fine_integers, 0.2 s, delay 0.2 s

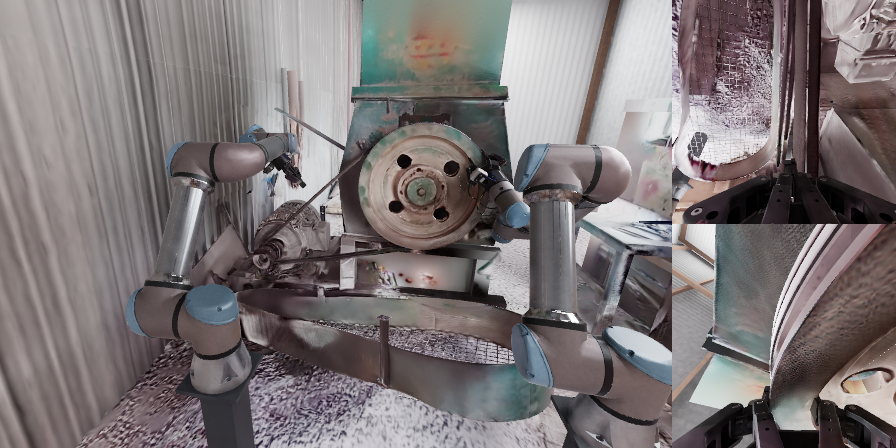R 701 -258 996, 79 34 51, 1 83 -56, 44. L 753 438 847, 6 -68 -74, 100 1 7, 0. Camera -612 29 1160, 93 18 -33, 19 -98 0
70100,-25757,99556,-5519,8788,-2778,4372,75291,43751,84748,17833,17473,-6213,14

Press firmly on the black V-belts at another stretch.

69568,-29401,91163,-1835,9416,-1228,399,75292,43752,84743,17839,17469,-6208,30
